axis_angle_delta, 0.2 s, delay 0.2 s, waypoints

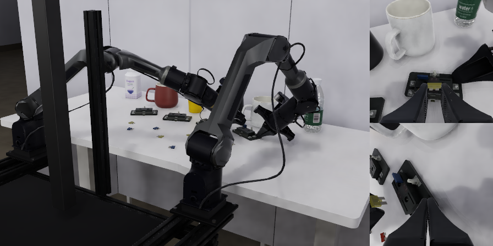R 419 -251 19, 21 70 -69, 31 -71 -63, 0. L 392 -188 56, 76 -28 -59, -37 -93 -3, 16. Camera -826 -796 500, 79 53 -32, 56 -83 0

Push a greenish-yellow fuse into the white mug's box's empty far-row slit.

right position: 0.0 0.1 0.3; rotation: 0.96 -0.27 -0.07 0.8
left position: 0.9 -2.0 0.4; rotation: -0.52 -0.69 -0.50 6.1; gripper: 0.0
